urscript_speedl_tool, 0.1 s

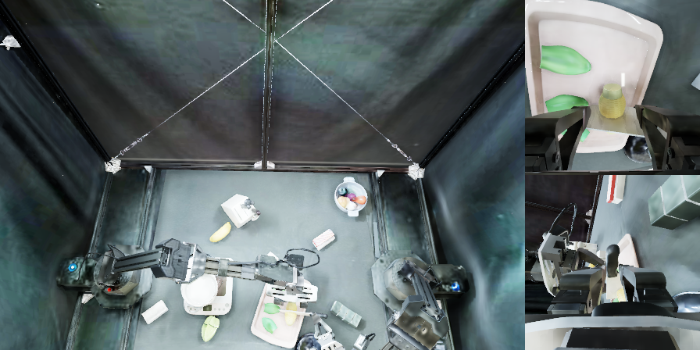R 182 1178 103, -27 31 91, 29 93 -23, 14. L 110 1204 146, 9 98 -17, 98 -12 -15, 50. Camera 1254, 1 89 45, 100 -1 0

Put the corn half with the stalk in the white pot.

speedl(in_tool([0.001, 0.004, -0.005, 0.00, 0.00, 0.00]), a=5) # right
rq_move(255) # right
speedl(in_tool([-0.004, -0.004, 0.021, 0.00, 0.00, 0.00]), a=5) # left
rq_move(52) # left
